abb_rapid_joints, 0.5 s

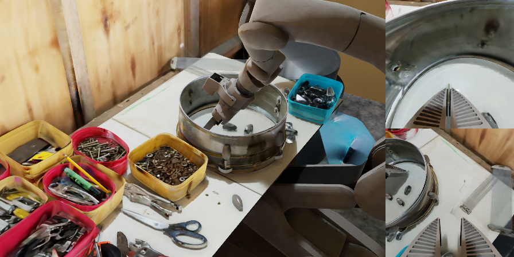R joints 47 -69 -130 -109 91 -61 13, 535 -263 216, 30 26 -92, 64 -77 0, 41. L joints -24 21 141 -112 -155 -17 45, 570 67 32, 51 0 -86, 0 -100 0, 5. Camera 49 1015 881, 40 -68 -61, -86 -51 0
T_ROB_R: MoveAbsJ [47.2,-69.5,-130.0,-108.8,91.1,-61.1,12.8], vmax, fine, tool0;
T_ROB_R: g_MoveTo 40.8;
T_ROB_L: MoveAbsJ [-23.9,21.3,141.2,-111.9,-154.9,-16.9,44.8], vmax, fine, tool0;
T_ROB_L: g_MoveTo 4.6;

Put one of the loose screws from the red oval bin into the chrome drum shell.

T_ROB_R: g_MoveTo 41.8;
T_ROB_L: MoveAbsJ [-23.9,21.3,141.2,-111.9,-154.9,-16.9,44.6], vmax, fine, tool0;
T_ROB_L: g_MoveTo 18.9;
